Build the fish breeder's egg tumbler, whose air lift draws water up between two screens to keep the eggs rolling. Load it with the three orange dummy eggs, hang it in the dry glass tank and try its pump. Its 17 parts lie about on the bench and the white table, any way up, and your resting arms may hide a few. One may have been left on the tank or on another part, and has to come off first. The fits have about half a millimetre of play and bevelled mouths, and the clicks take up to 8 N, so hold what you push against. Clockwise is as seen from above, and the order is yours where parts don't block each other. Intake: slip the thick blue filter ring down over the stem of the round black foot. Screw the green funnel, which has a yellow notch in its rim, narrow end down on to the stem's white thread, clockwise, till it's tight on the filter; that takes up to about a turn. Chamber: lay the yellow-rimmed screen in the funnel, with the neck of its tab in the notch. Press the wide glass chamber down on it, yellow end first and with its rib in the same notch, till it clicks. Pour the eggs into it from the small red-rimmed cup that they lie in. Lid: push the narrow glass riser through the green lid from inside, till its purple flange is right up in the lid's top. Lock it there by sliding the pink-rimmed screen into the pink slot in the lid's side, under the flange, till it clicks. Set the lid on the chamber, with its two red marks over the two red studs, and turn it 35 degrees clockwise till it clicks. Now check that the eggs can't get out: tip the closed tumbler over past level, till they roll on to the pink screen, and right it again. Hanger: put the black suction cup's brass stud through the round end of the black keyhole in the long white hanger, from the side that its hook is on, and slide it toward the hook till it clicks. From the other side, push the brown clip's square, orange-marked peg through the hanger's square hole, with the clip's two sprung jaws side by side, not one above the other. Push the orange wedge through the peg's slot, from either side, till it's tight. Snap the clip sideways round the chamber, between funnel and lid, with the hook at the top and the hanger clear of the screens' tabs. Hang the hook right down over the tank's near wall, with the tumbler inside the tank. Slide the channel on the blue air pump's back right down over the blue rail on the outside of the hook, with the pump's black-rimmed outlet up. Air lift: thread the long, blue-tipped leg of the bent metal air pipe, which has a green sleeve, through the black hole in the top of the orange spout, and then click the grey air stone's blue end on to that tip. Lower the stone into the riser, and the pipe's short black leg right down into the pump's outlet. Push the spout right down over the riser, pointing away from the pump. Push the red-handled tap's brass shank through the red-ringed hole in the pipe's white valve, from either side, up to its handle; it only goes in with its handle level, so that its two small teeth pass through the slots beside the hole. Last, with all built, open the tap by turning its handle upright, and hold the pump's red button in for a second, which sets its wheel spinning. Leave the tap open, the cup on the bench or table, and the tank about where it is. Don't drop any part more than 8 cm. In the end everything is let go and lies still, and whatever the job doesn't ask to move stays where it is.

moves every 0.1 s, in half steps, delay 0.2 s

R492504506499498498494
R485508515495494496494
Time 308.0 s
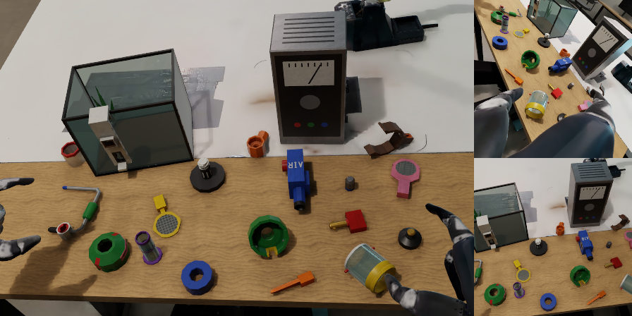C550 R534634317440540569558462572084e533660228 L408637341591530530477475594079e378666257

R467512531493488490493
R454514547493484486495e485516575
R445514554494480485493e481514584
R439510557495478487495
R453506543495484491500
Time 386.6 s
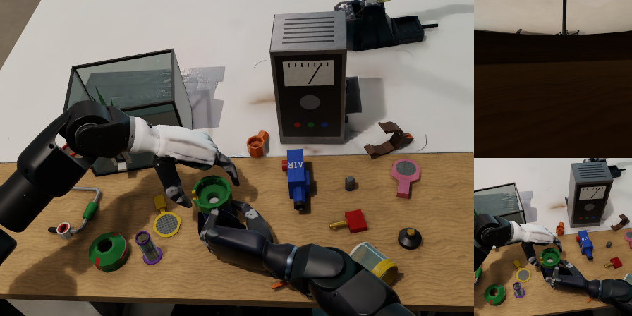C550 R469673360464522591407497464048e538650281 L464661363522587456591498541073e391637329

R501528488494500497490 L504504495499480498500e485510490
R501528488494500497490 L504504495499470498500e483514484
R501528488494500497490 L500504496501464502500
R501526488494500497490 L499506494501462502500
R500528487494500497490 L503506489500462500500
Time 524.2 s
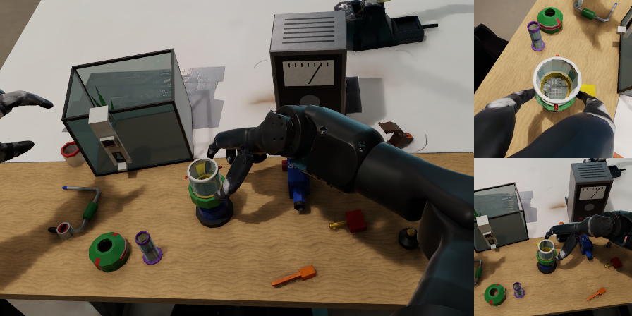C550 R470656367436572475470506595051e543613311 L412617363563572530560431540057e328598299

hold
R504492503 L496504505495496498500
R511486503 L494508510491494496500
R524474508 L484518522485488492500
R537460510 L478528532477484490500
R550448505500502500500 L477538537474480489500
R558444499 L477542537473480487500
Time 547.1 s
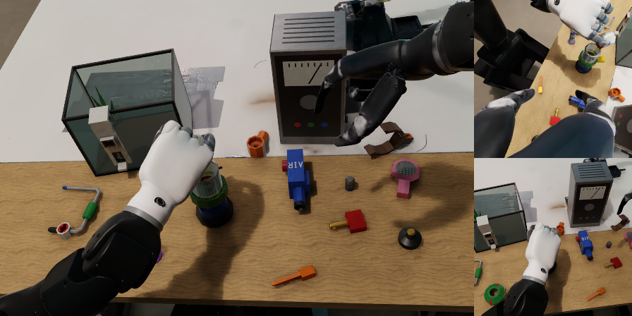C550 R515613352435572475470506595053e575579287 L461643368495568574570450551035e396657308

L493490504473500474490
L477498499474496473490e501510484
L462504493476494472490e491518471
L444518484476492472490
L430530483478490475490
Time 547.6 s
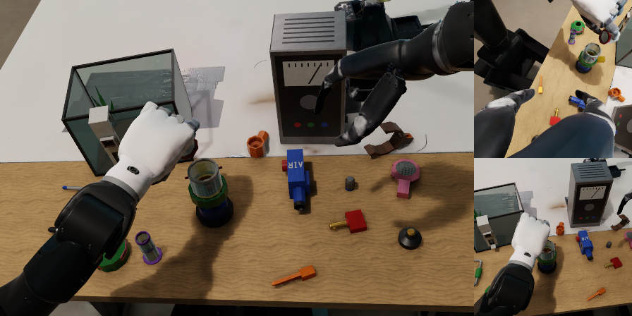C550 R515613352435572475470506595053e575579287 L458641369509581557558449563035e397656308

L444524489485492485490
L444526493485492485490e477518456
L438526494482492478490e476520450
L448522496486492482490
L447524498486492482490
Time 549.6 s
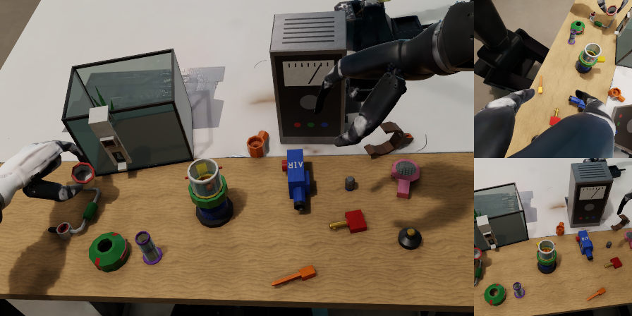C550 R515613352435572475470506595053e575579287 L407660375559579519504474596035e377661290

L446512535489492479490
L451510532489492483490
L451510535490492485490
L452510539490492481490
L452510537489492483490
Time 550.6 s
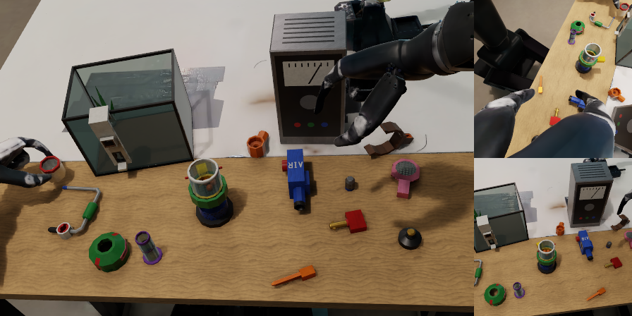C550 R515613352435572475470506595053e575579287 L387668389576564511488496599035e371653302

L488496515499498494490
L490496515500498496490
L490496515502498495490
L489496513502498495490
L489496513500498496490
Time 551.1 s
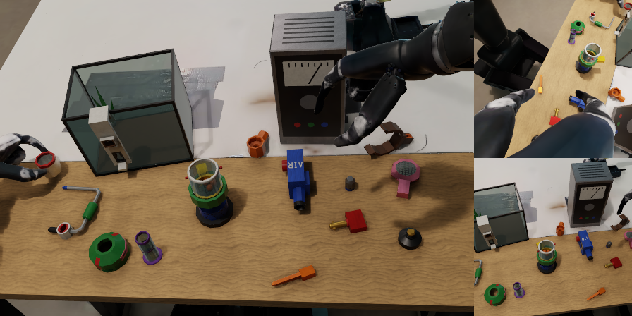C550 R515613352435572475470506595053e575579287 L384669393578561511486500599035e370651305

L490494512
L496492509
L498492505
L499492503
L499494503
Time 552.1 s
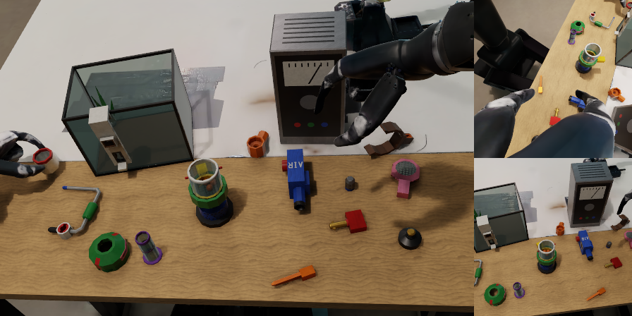C550 R515613352435572475470506595053e575579287 L382669395579560512485500599035e369649307

hold
L500504500
L500508500499500498490
L500512500
L503514501
L503516501
L504512500
L504512500
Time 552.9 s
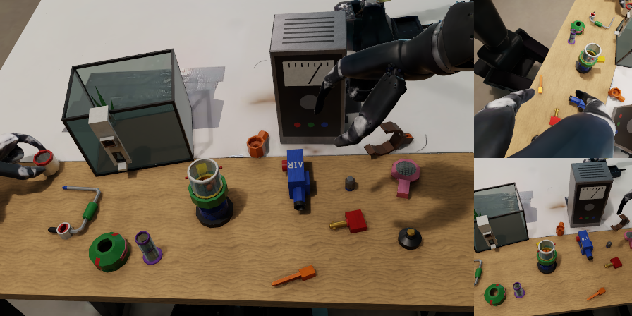C550 R515613352435572475470506595053e575579287 L382671395580559512485500599035e369649307

L504512500
L504510498
L505506497
L506504499
L504506498
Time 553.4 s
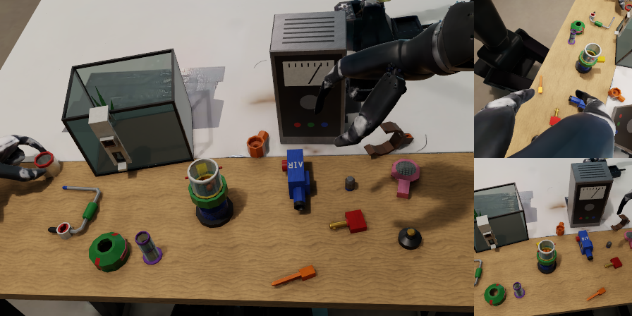C550 R515613352435572475470506595053e575579287 L382672395580559512485500599035e369649308

L504506498
L504504500
L504504498
hold
hold
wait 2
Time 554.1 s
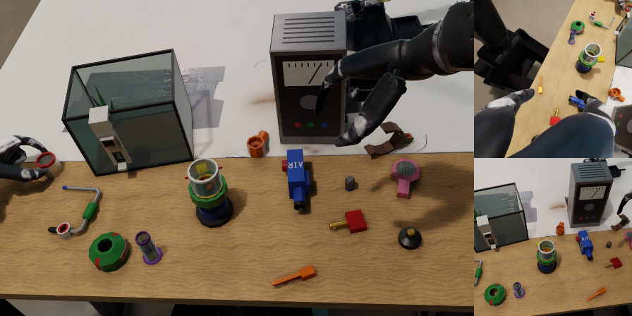C550 R515613352435572475470506595053e575579287 L382672395580559512485500599035e370649308

L500502500499500498517
L500502500499500498517
L500500500500500500513
hold
hold
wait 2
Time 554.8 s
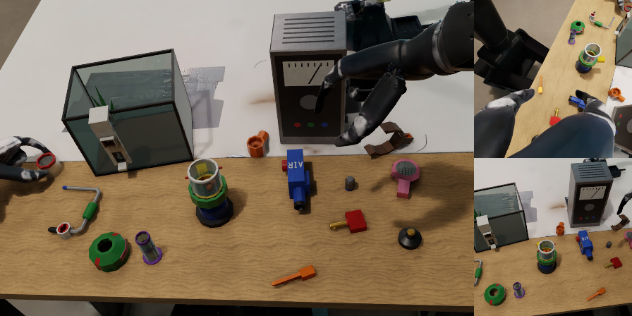C550 R515613352435572475470506595053e575579287 L382673395580559512485501599042e369649308

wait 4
L496494500
L490488498
L484472495
L479460491498502501500
L497458477500508504500
L517460464500510509500
L538472453498512510500
L549486447497514511500
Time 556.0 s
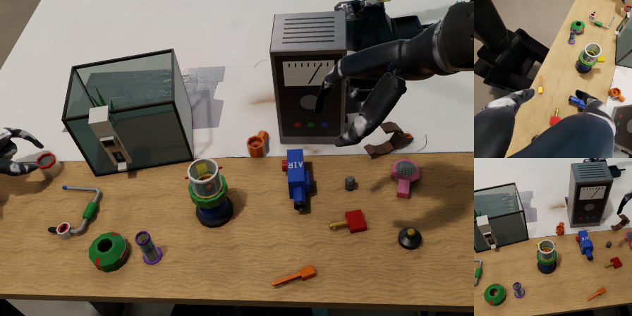C550 R515613352435572475470506595053e575579287 L382663392579560509490499599042e367649306

L546498453497514508500
L546498455497514508500e490510472
L551498451497514508500e485508472
L546498453497514508500
L542500455497512506496
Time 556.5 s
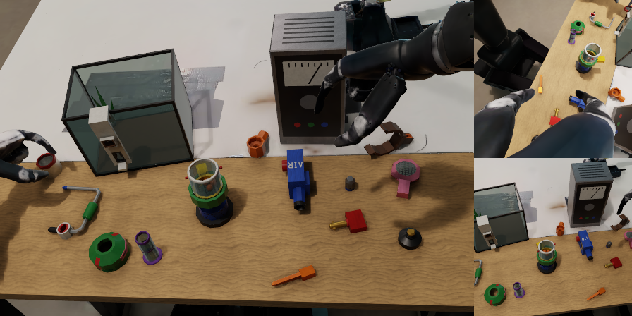C550 R515613352435572475470506595053e575579287 L395659381575566499502499600042e367652301

L547498452498514505500
L545500456498512505500
L546504455498512505500e492504481
L552504452498514505500e491504482
L544504454500514504500
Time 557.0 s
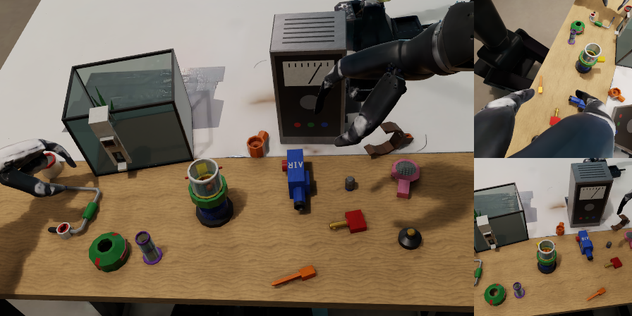C550 R515613352435572475470506595053e575579287 L405657372572569492511500599042e367654298

L543504457499514503500
L549508452499514503500
L547508457499514503500
L548510454498514501500
L548510454498514501500
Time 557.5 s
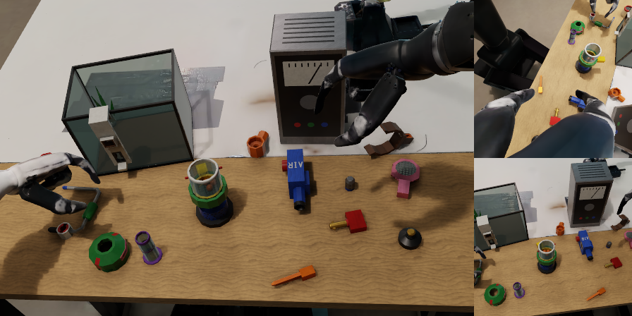C550 R515613352435572475470506595053e575579287 L418657361568571483525499597042e368655295

L548510454497512499500e504508486
L539512463497510499500e501506488
L530512471500510500500
L525508475500508500500
L522508477
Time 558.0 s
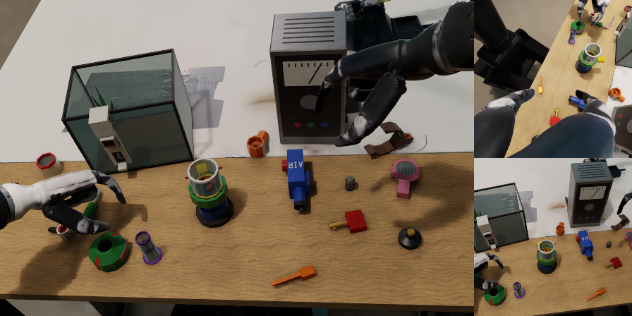C550 R515613352435572475470506595053e575579287 L428659352566572476534500594042e370657293

L516506483500504500500
L512508485
L510506488499502498500
L510506488499504498500
L511506487
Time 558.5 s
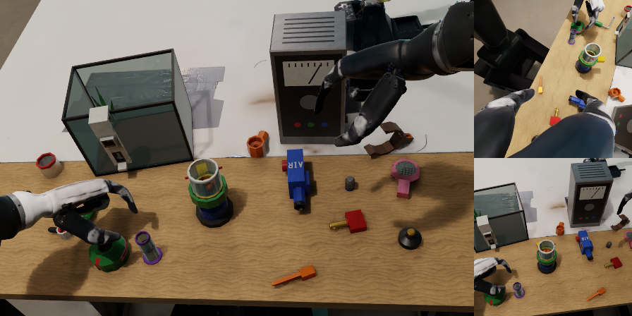C550 R515613352435572475470506595053e575579287 L432660349565571474538499593042e372659291

L511508487498504501500
L509506491
L503504496
hold
hold
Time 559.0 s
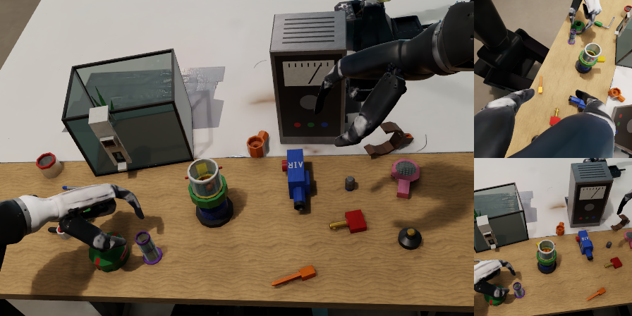C550 R515613352435572475470506595053e575579287 L434661347565571472540499592042e373659290

hold
L501504497
L503508496
L508518494
L511522494
L510520493
L506518495
L506516495
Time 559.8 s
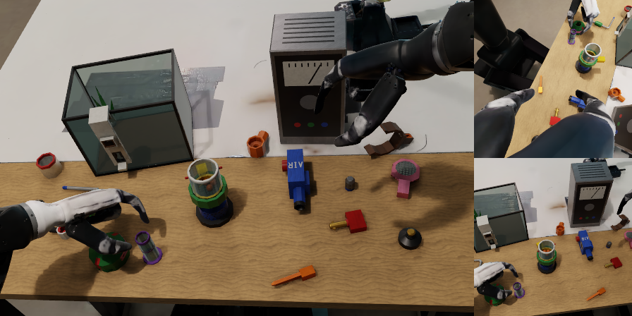C550 R515613352435572475470506595053e575579287 L436664346564571472540499591042e374660289

L507516496
L507516496
L505514497
L503514496
L501510497e511508487
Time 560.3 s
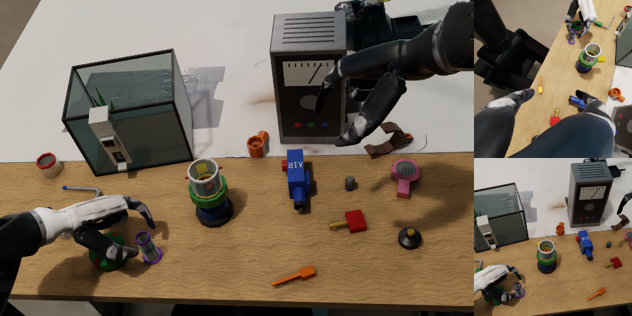C550 R515613352435572475470506595053e575579287 L438667345564571472541499591042e375662287

L501506497e511506492
L502502499499500498460
L497504499500500500460
L497504499500500500482
L497504499500500500481
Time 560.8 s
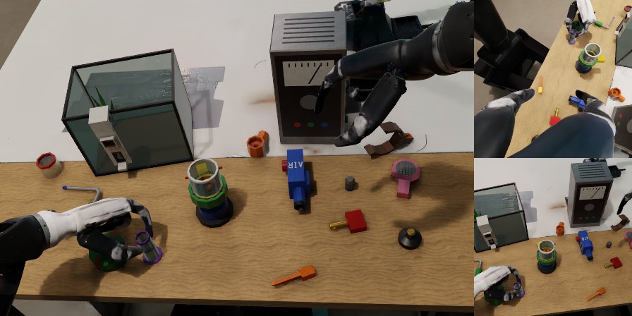C550 R515613352435572475470506595053e575579287 L438668345565571472541498591023e377662286

L499504498498500501481
L497504499
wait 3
L500492500
L500484500
L501466497503502501490
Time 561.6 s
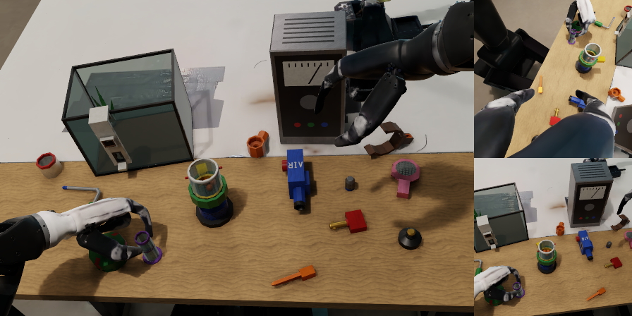C550 R515613352435572475470506595053e575579287 L438668345565571472541499591023e377662286

L501452497507504501490
L504454495518512500490
L505466488524518499490
L507482478527522499490
L507494474530526502490
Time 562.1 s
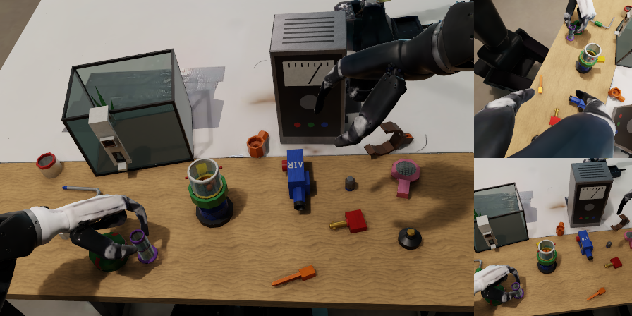C550 R515613352435572475470506595053e575579287 L438662342562573472547494588023e375661287

L506502472530526502490
L507502474530526500490
L507502478528526501490e466488491
L508504480528526501490e465484498
L506504481529528503490
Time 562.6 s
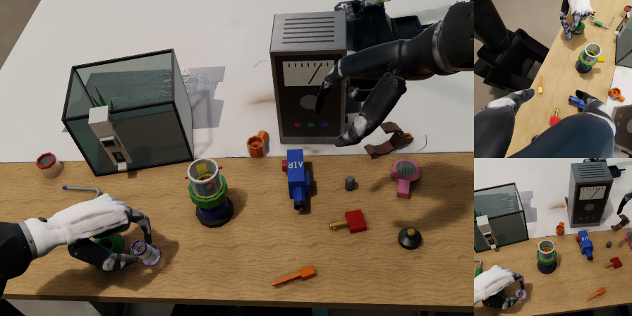C550 R515613352435572475470506595053e575579287 L440662338557580479563474573023e370661283

L506504481529528503490
L506502486530526502490
L507502487530526502490e458470520
L508502489530526502490e454464529
L503504489530528505490
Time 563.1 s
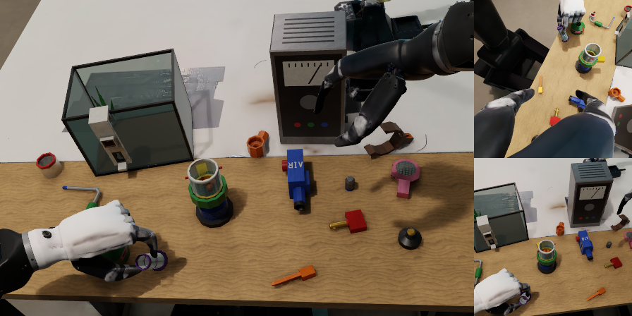C550 R515613352435572475470506595053e575579287 L441664334552584487578460548023e364657283

L507498492530528502490
L511498494530528502490e457450552
L508498494531528504490e456440562
L505498497533528503490
L508496498533528503490
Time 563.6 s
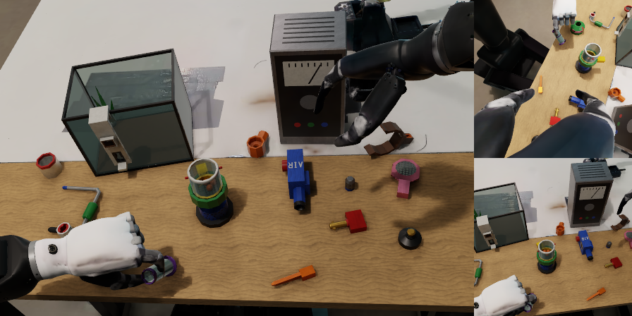C550 R515613352435572475470506595053e575579287 L443667330548588498587453515023e354648291

L510496497531528504490e487454557
L512494498530530502490e492454558
L511494503532528501490
L512494505532528501490
L513496500530528500490e505466547
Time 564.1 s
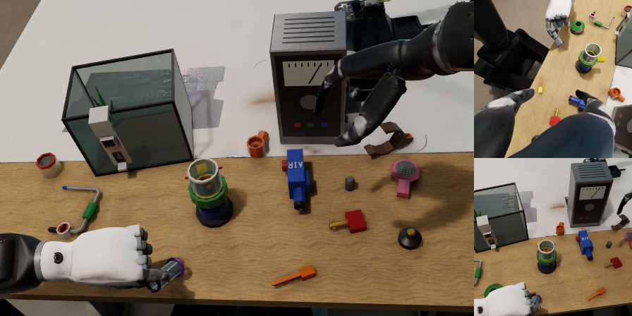C550 R515613352435572475470506595053e575579287 L445668330547588510587455482023e350638302

L513494502530528502490
L513492507532528501490
L514492506531528499490
L515494503530528500490e514464549
L517494502530528500490e516460552
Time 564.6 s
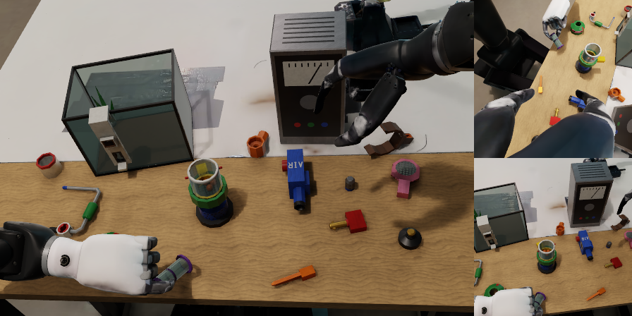C550 R515613352435572475470506595053e575579287 L447669331549584521581465452023e352633311

L515492508532530501490
L515492512532528501490
L517492511531528499490
L519492506529530499490e525460548
L520494508529528499490e528452553
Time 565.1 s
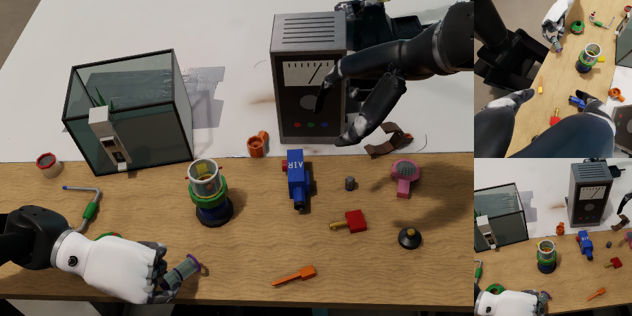C550 R515613352435572475470506595053e575579287 L449671333553579530567483428023e356626320

L518492513532530501490
L518492513532530501490
L523490513531530499490
L520492512530528500490e533466537
L521492514529528499490e536462538
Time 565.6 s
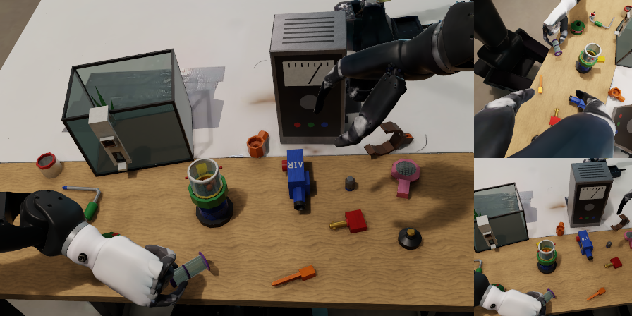C550 R515613352435572475470506595053e575579287 L452672336560572536547504412023e362620328

L518492518527528499490
L515492512520520499490
L516492510515516499490
L513494507516516501490
L515492510518516500490
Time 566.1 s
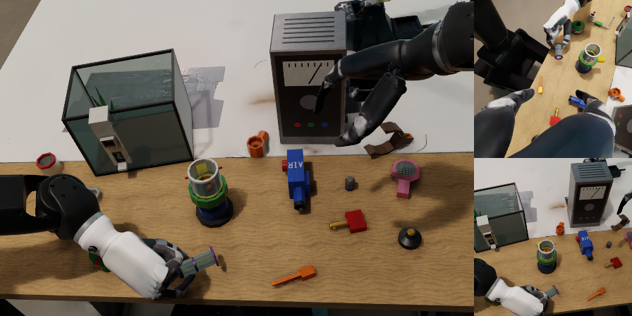C550 R515613352435572475470506595053e575579287 L455672339566565537531521408023e368615334

L512490505511512499490
L511492503508510498490
L511494503511512499490
L508492503506508499490
L508490498
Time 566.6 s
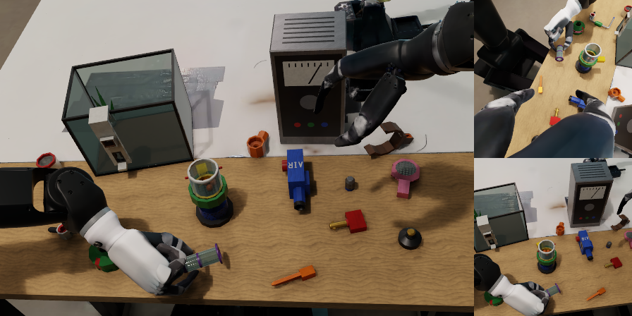C550 R515613352435572475470506595053e575579287 L457672342569562538523531408023e371614336

L505490497
L505492497
L505492497
L505492497
L505494497
L503496496
hold
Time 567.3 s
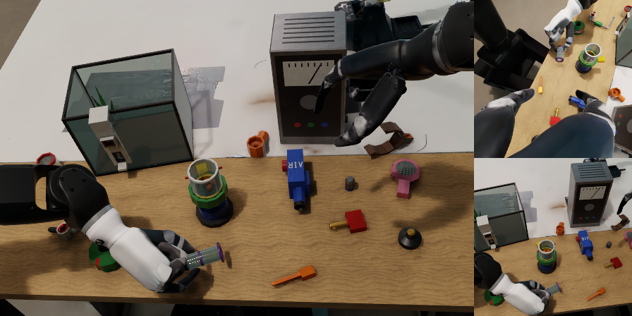C550 R515613352435572475470506595053e575579287 L458672342569561538522532408023e372614336

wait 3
L500502500
L500504500
L500512500
L501518497
L501516497500502500490
L500516496
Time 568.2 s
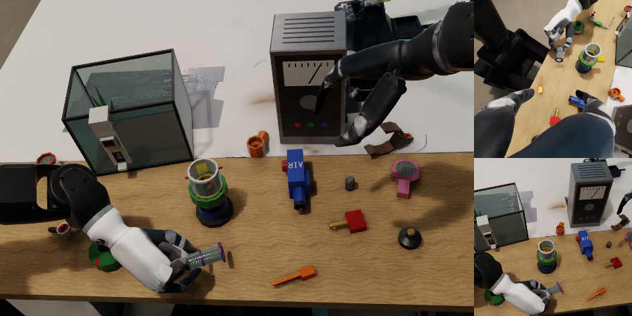C550 R515613352435572475470506595054e575579287 L458672342570560538522532408023e372614336

L501520497
L501518497
L500516496
L498512496
L498510496
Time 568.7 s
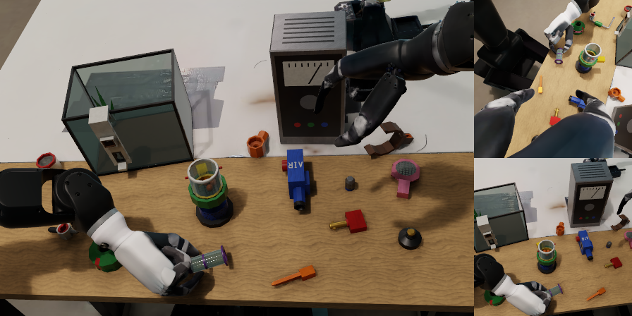C550 R515613352435572475470506595054e575579287 L459674342571560537521532408023e373616336

L499508498e505496504
L499508498e505496504
L498506501
L499504503
L499502503
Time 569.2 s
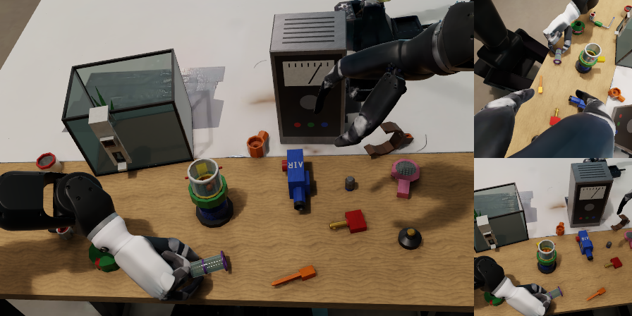C550 R515613352435572475470506595054e575579287 L458676340571560536520532407023e373616336

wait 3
L500502500501500502517
L500502500501500502517
L498502501500500500510
L501500497500502500505
hold
hold
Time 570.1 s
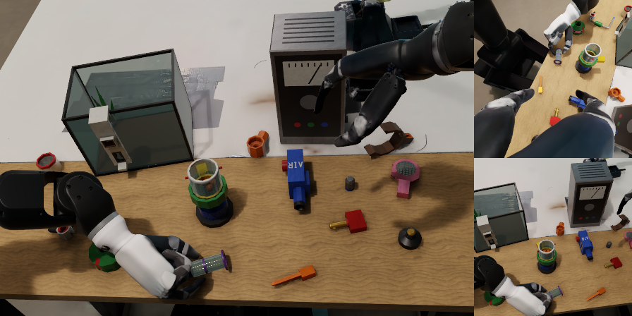C550 R515613352435572475470506595054e575579287 L458676341570561537521532408029e373615336

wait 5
L495494496
L490488494
L479474491497498499500
L470462491497494499500
L468460490492486497505
L469464489487480493505
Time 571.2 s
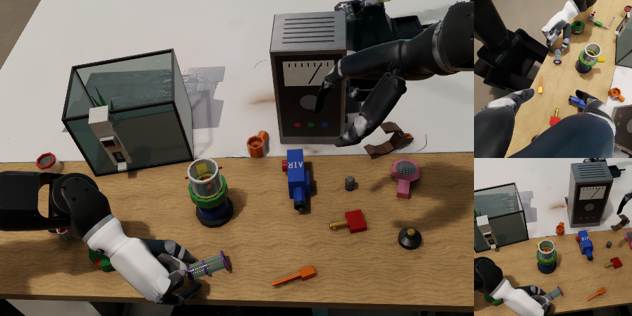C550 R515613352435572475470506595054e575579287 L456673338570562535520531407030e370614335

L469476489482474491507
L469486485478470493506
L469492485478468493507
L471492488477470492506
L470494491476470492507
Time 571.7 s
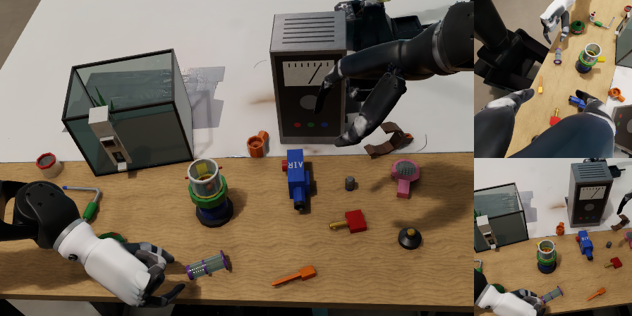C550 R515613352435572475470506595054e575579287 L450667335567563540538518409036e361612331

L474494493477468494505
L474494493478468496507
L474492493477468494506
L471492497477468494507
L472494499477468494506
